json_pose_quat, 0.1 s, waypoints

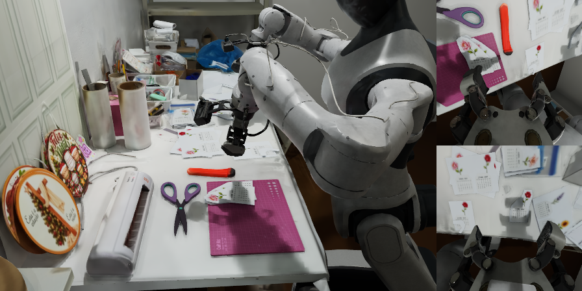R 417 -300 186, 47 14 -87, 29 -96 1, 121. L 376 143 158, 23 -36 -90, 0 -93 37, 98. Camera 278 1025 631, 14 -86 -49, -99 -16 0
{"right": {"position": [0.417, -0.300, 0.186], "rotation": [0.034, -0.957, -0.143, -0.249], "gripper": 0.121}, "left": {"position": [0.376, 0.143, 0.158], "rotation": [0.188, 0.975, 0.023, 0.115], "gripper": 0.098}}

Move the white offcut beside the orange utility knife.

{"right": {"position": [0.410, -0.294, 0.175], "rotation": [0.031, -0.963, -0.149, -0.224]}, "left": {"position": [0.368, 0.122, 0.146], "rotation": [0.181, 0.979, 0.052, 0.080]}}
